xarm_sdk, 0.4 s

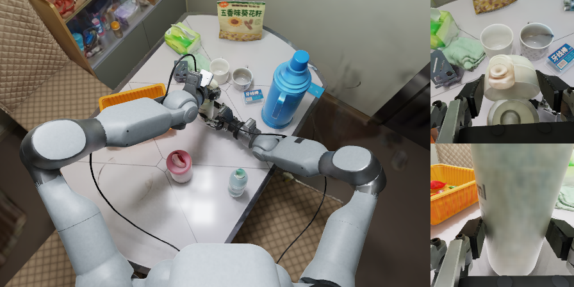R 652 69 62, 62 75 -23, 77 -64 0, 61. L 688 45 153, 66 -25 -71, -36 -93 -1, 59. Camera 76 17 1147, 37 0 -93, 3 -100 1
right.set_servo_cartesian([652.0, 69.2, 62.1, -179.7, -76.8, 50.3])
right.set_gripper_position(514)
left.set_servo_cartesian([688.2, 44.5, 153.2, -179.4, -44.5, -21.4])
left.set_gripper_position(499)

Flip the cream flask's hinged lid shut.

right.set_servo_cartesian([652.9, 68.0, 60.6, -179.7, -76.8, 49.9])
right.set_gripper_position(439)
left.set_servo_cartesian([671.5, 50.6, 164.6, -179.0, -53.3, -21.7])
left.set_gripper_position(478)
